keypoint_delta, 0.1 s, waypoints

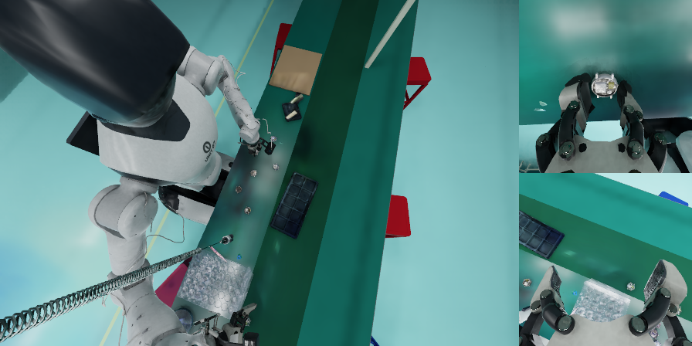R -9 649 -306, 80 60 2, 4 -3 -100, 120. L -33 993 439, 8 100 -4, -42 0 -91, 35. Camera 1010, -1 96 29, 100 1 0

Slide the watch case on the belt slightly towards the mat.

L500503500504501507496500493
